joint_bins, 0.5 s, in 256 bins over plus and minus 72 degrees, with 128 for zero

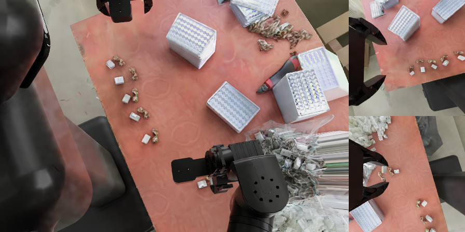R joints -30 -45 59 -100 46 -28 81, 293 -176 84, -11 -2 -99, 26 96 -4, 55. L joints 11 67 -21 -124 -36 20 -75, 278 325 133, 0 0 -100, -94 35 0, 94. Camera 167 -207 952, 12 24 -96, 90 -44 0

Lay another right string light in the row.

134 129 128 120 132 139 131 131 128 128 128 128 128 128 128 254
